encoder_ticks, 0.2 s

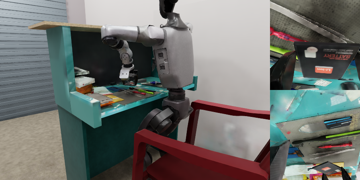R joints -101 -86 104 -45 -107 -42 -17, 174 -116 122, 5 33 -94, -99 16 0, 79. L joints -77 83 -90 -43 89 -48 -17, 174 117 71, 19 -27 -94, 84 54 2, 62. Camera -523 729 276, 71 -66 -25, -68 -73 0
894,1070,3228,1532,834,1569,1853,79,1175,2990,1024,1562,3058,1503,1854,62

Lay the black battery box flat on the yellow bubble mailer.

891,1059,3228,1534,815,1572,1829,79,1269,3190,996,1520,2990,1648,1788,45
